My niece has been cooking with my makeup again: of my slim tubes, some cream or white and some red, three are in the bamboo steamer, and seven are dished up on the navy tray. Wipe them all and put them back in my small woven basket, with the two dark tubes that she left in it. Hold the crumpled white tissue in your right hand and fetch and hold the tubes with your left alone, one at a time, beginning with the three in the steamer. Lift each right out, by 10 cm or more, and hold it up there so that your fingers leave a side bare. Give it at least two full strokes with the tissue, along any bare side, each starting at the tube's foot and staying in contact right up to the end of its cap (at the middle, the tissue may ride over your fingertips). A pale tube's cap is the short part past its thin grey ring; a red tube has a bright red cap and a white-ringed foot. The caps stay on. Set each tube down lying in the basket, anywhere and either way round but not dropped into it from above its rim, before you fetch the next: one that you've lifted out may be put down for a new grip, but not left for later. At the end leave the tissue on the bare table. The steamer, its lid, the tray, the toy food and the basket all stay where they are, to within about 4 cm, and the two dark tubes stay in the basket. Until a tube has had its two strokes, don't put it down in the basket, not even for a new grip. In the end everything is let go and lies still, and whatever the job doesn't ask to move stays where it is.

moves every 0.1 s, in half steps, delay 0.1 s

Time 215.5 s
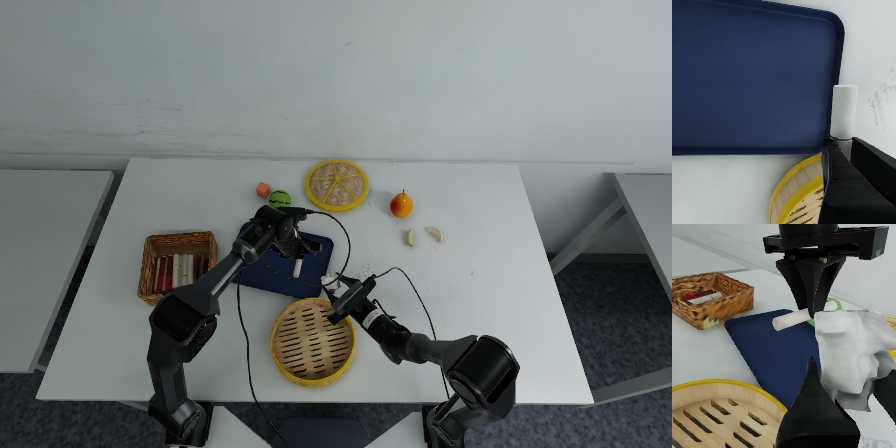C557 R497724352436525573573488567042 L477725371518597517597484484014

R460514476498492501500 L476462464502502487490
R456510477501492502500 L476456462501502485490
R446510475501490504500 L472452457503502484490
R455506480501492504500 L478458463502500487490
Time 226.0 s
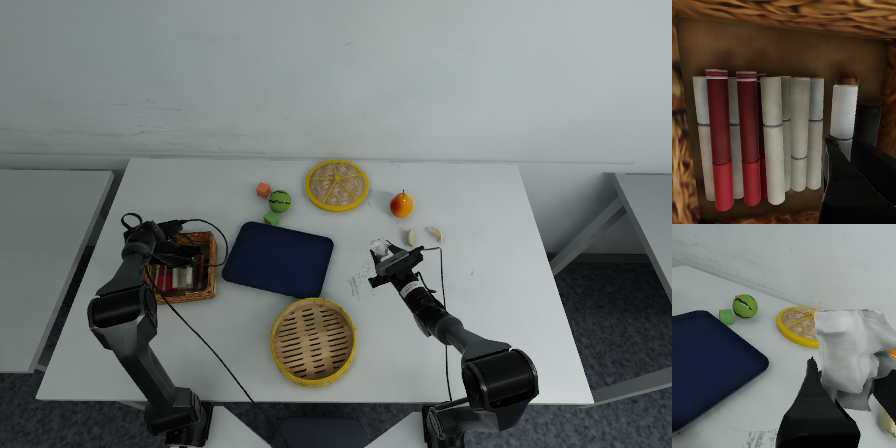C557 R529718374459525588588485545042 L396751377513598516598485515014

L503516508
L503516508
L503514509
L503508509
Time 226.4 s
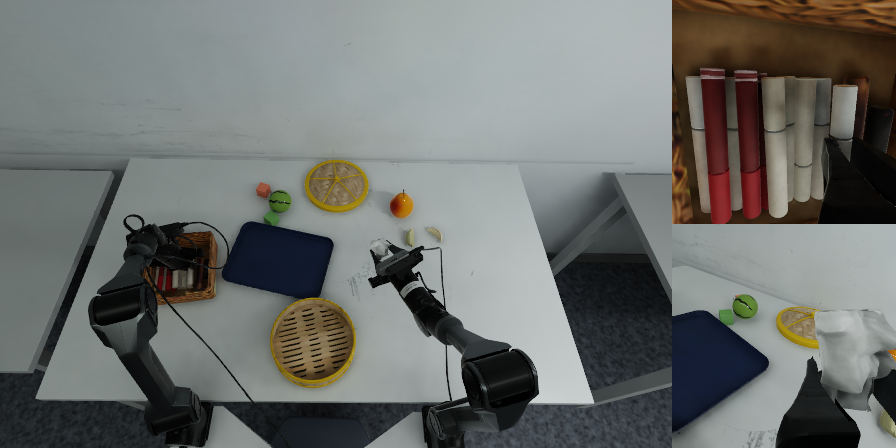C557 R529718374459525588588485545042 L396754377513598516598485516014

L505502507
L505500507
L505498507
L503498508
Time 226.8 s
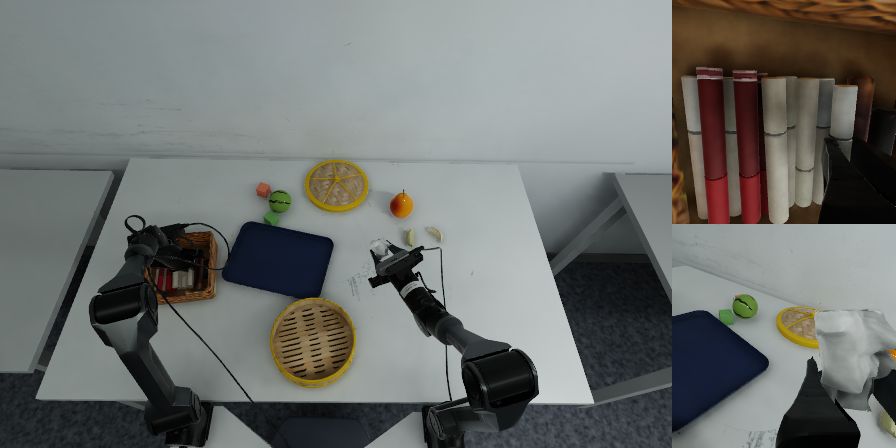C557 R529718374459525588588485545042 L396755377513598516598485516014

L503498508
L502498506
L501498504
hold
